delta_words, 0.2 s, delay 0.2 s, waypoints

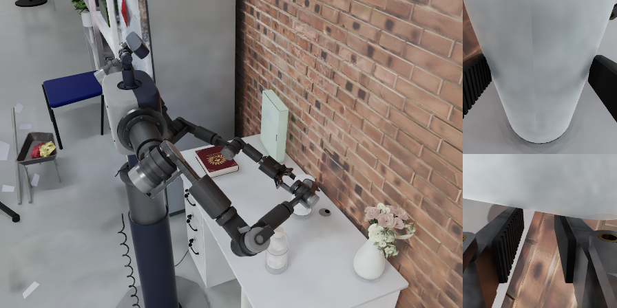R 367 1223 1483, 39 64 66, 37 -77 52, 24. L 295 1227 1525, 78 43 -45, -50 -1 -87, 73. Camera 1366, 0 56 83, 100 0 0

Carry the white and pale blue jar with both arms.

R right 21 up 36 away 44 tipaway 1 close 1 L right 24 up 36 away 43 tipaway 1 tipright 1 close 27
